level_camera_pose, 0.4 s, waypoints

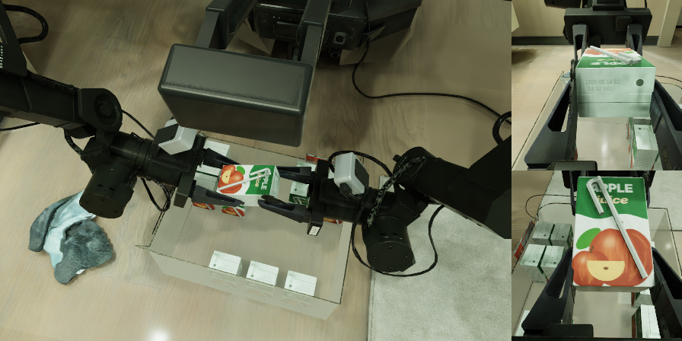R -31 524 290, 95 27 -18, -18 0 -98, 51. L 21 515 281, -98 -6 18, 18 -1 98, 50. Camera 768, 0 86 52, 100 0 0
R492631322595527482482500402051 L505629320402494518518499598050

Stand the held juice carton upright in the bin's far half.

R467619326592534482481499402080 L509634318404525507501478597036
